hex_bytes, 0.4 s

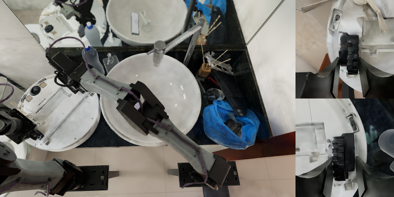R -298 716 356, -48 78 40, 63 0 78, 37. L -453 710 140, -30 93 21, 60 2 80, 34. Camera 811, 2 93 37, 100 -2 0

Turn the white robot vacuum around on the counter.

75E7FE78E73872793DFFF8B28078447777F2959FFF
